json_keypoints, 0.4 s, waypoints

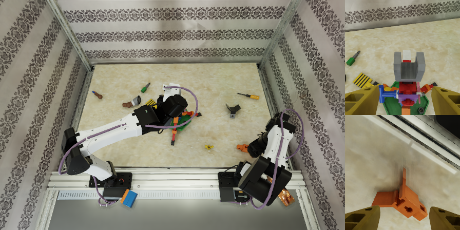R 121 -390 94, 0 0 -100, -49 87 0, 49. L 281 0 287, 84 -20 -50, -22 -97 1, 53. Camera -173 -11 966, 49 2 -87, 0 -100 -2
{"right": {"points": [120.6, -389.8, 214.3, 137.8, -420.0, 94.3, 103.9, -359.3, 94.3]}, "left": {"points": [179.6, 23.6, 347.3, 272.4, -36.0, 287.4, 288.7, 35.5, 286.5]}}

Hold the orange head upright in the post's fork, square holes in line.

{"right": {"points": [119.0, -392.1, 169.3, 132.1, -417.2, 49.3, 105.2, -367.7, 49.3]}, "left": {"points": [179.6, 23.6, 347.3, 272.3, -36.5, 287.3, 288.8, 35.9, 286.4]}}
